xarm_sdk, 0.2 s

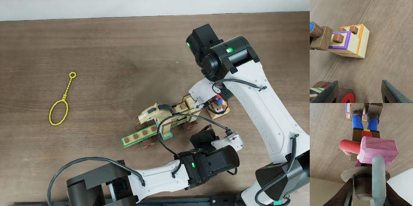R 330 -182 238, 24 -38 -89, 86 51 1, 23. L 222 -159 89, 70 -37 -61, -70 -50 -51, 42. Camera 29 31 896, 35 -1 -94, -3 -100 0
right.set_servo_cartesian([329.8, -181.9, 237.9, 179.2, 26.7, 120.5])
right.set_gripper_position(206)
left.set_servo_cartesian([222.2, -159.4, 89.3, -140.1, -37.9, -81.8])
left.set_gripper_position(385)

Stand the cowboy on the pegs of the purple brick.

right.set_servo_cartesian([323.8, -186.5, 233.7, 181.1, 27.4, 121.4])
right.set_gripper_position(0)
left.set_servo_cartesian([222.2, -159.4, 89.3, -140.0, -38.0, -81.8])
left.set_gripper_position(386)
